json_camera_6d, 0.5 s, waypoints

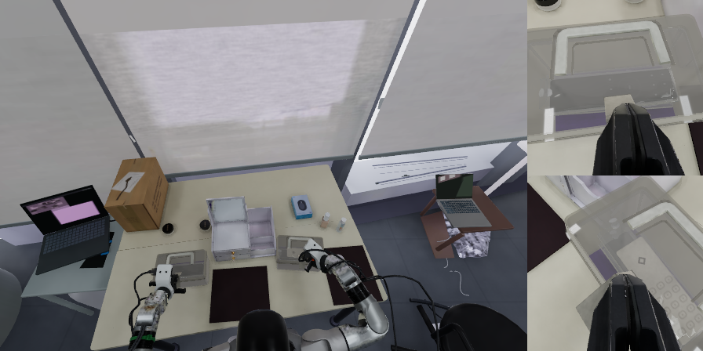R 155 319 935, -59 8 81, 62 -60 51, 0. L -330 377 889, 2 -13 99, 100 0 -2, 0. Camera 1071, 0 -65 -76
{"right": {"position": [0.155, 0.319, 0.935], "rotation": [-0.520, -0.800, -0.301, 0.620, -0.595, 0.511], "gripper": 0.000}, "left": {"position": [-0.330, 0.377, 0.889], "rotation": [0.002, -0.992, -0.128, 1.000, 0.004, -0.015], "gripper": 0.000}}

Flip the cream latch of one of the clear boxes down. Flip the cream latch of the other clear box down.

{"right": {"position": [0.156, 0.345, 0.952], "rotation": [-0.548, -0.794, -0.264, 0.621, -0.597, 0.508], "gripper": 0.000}, "left": {"position": [-0.331, 0.401, 0.904], "rotation": [-0.005, -0.995, -0.102, 1.000, -0.004, -0.011], "gripper": 0.000}}
